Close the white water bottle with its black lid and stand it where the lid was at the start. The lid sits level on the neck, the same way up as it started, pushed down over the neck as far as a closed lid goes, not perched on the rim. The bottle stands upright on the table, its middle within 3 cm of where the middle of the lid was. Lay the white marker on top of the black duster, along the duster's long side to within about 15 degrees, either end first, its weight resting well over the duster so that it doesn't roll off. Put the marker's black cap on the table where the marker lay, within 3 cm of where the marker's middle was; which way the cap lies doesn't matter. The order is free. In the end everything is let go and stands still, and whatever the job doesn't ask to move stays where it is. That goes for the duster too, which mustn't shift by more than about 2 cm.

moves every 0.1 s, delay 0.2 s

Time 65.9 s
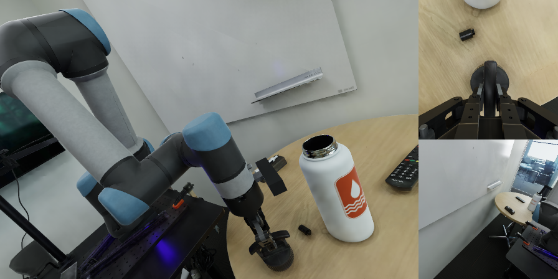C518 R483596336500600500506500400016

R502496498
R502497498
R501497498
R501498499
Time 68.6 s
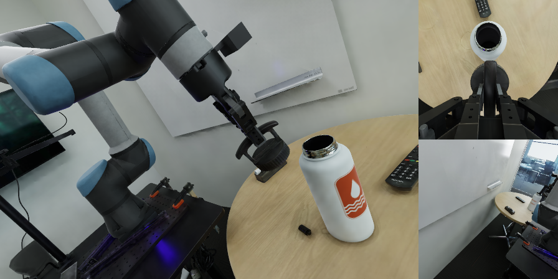C518 R502539338520598503515500401016

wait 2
R506501500
R512502501
R517503502
R521504502
R523505502
R524506502
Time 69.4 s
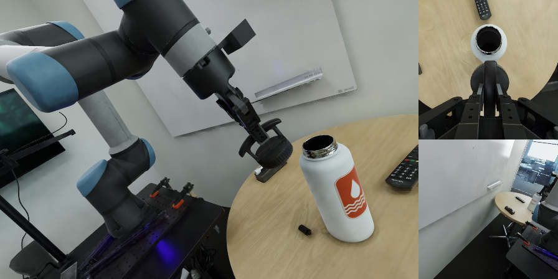C518 R505539339520598503515500401016

R520505502
R521505502
R521505502
R522506503
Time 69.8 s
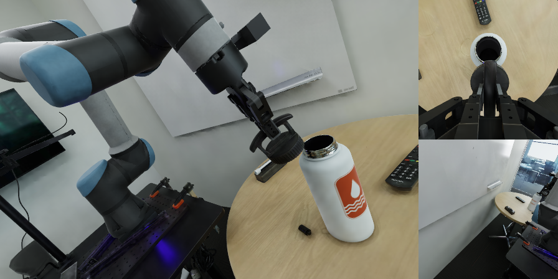C518 R510540339520598503516500401016

R523506503
R524506503
R523506503
R521506502
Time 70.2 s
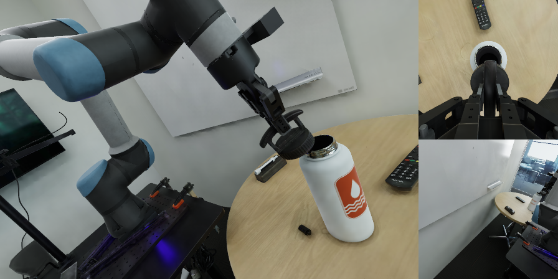C518 R516540340520598503516500401016

R517508502
R514511501
R510510500
R508511500
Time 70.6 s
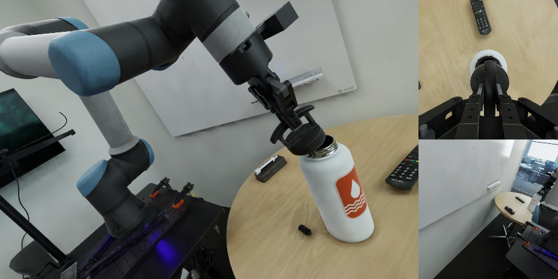C518 R520542341520598503516500401016

R506510500
R506509500
R507507500
R507506500
